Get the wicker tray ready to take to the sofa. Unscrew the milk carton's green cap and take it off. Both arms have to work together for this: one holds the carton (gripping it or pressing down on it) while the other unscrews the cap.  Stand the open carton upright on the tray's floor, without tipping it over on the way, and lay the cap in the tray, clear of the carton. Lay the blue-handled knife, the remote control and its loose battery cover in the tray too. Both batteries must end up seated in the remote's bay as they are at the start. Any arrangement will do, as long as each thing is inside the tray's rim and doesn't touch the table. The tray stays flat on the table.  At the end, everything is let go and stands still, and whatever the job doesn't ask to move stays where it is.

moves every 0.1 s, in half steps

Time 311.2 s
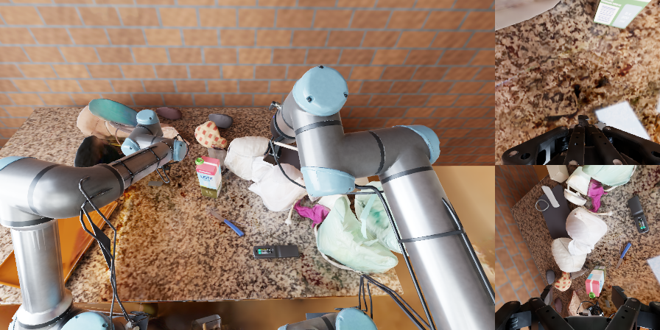C550 R525615372488585552464545418087 L412730437500600500494500400000

L500496500500500500540
L500496500500500500540
L500494500500500500535
L502494501500500500521
L502494501500500500516
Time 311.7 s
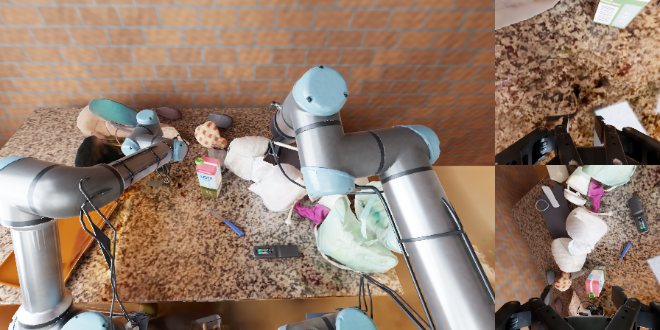C550 R525615372488585552464545418087 L412730437500600500494500400047

L502494501500500500512
L502494501
L502496501
hold
hold
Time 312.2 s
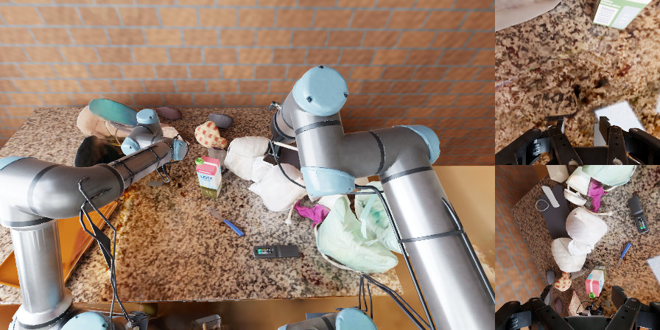C550 R525615372488585552464545418087 L413729437500600500494500400056

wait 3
L464514482
L400538442500502500500
L371550419
L384546427
L418532446
L453520466
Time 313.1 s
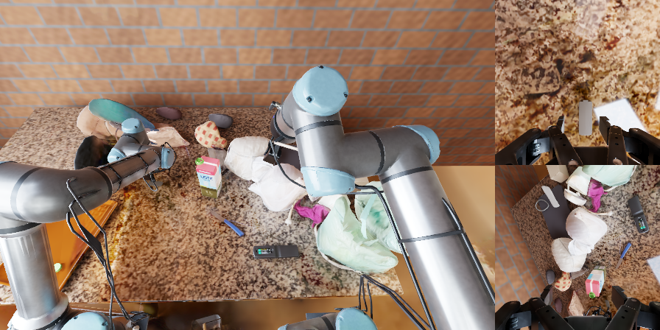C550 R525615372488585552464545418087 L399734429500600500493500400056

L476510481
L489506491
L494504495
L497502498
hold
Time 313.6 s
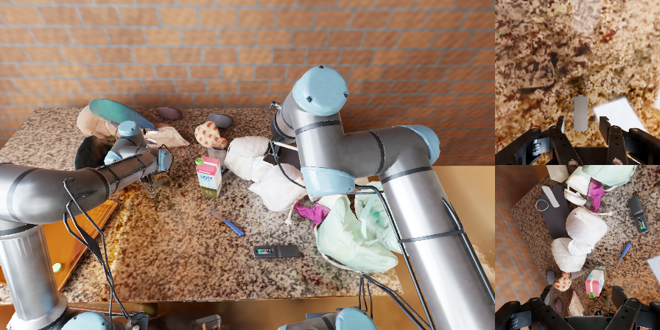C550 R525615372488585552464545418087 L396735427500600500493500400056

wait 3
L502508501
L503516500
L503524500
L502532497
L502538497
L502538497
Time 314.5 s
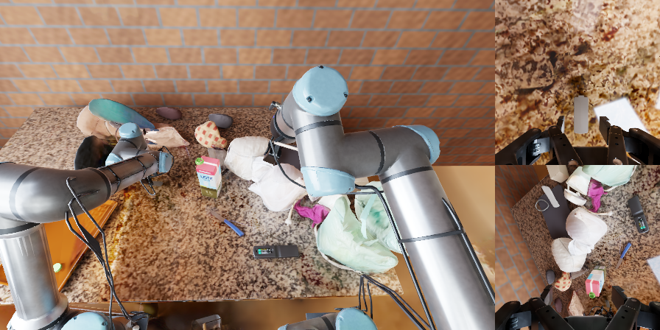C550 R525615372488585552464545418087 L396738427500600500493500400056

L502540497500498500500
L502540497
L501534498
L501528498
L501522498
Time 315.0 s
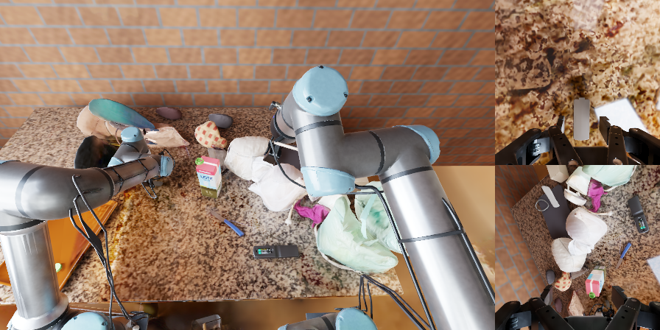C550 R525615372488585552464545418087 L397743427500600500494500400056

L501516498
L501512498
L501510498
L501508498499500502460
L501506498499500502460
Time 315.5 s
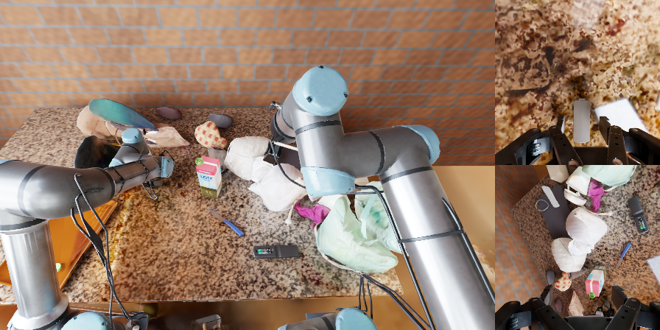C550 R525615372488585552464545418087 L397744427500600500494500400056

L501504498500500500460
hold
L500500500500500500460
L500498500500500500466
L498500499500500500475
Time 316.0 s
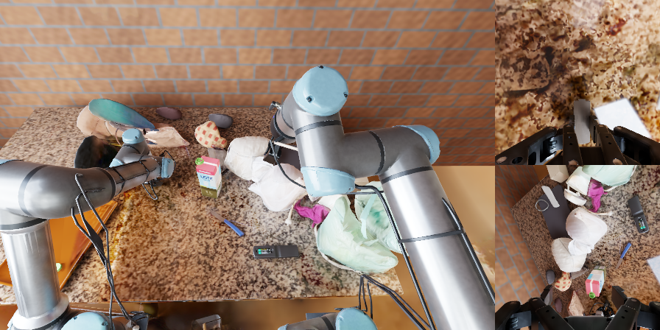C550 R525615372488585552464545418087 L397744427500600500494500400025

L498498499500500500475
L498498499500500500475
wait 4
L498488499
L498476499
L498468499
L500458500
L500454503
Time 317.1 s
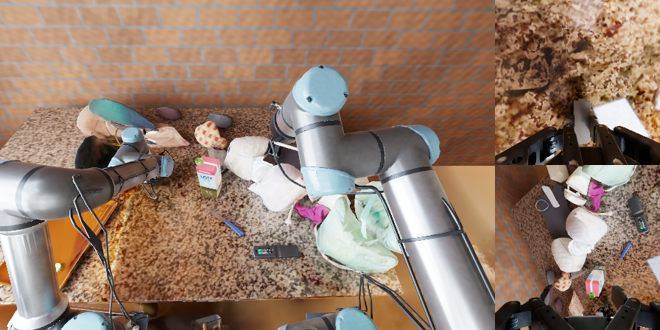C550 R525615372488585552464545418087 L397742426499600500494500400025

L500452503
L500452503
L500452503
L499452504
L499452504
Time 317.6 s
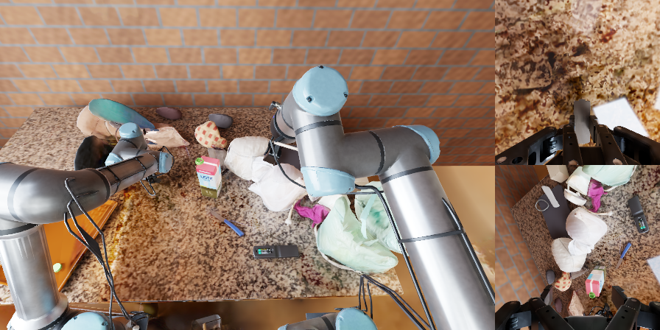C550 R525615372488585552464545418087 L397737426499600500494500400025

L499462504
L500472503
L500480503
L499486502
L500488503
